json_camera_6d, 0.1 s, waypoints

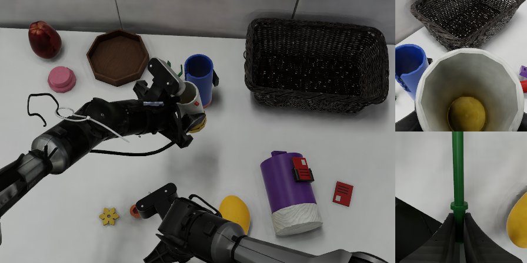R -25 207 864, -3 36 93, 84 -50 22, 9. L -14 -43 854, 65 -16 74, 60 70 -38, 48. Camera 951, 0 -41 -91
{"right": {"position": [-0.025, 0.207, 0.864], "rotation": [-0.541, -0.788, 0.293, 0.841, -0.496, 0.217], "gripper": 0.009}, "left": {"position": [-0.014, -0.043, 0.854], "rotation": [0.463, -0.693, -0.553, 0.600, 0.704, -0.380], "gripper": 0.048}}

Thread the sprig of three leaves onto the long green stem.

{"right": {"position": [-0.027, 0.204, 0.863], "rotation": [-0.539, -0.790, 0.293, 0.842, -0.494, 0.217], "gripper": 0.000}, "left": {"position": [0.005, -0.044, 0.871], "rotation": [0.512, -0.656, -0.554, 0.551, 0.746, -0.374], "gripper": 0.037}}
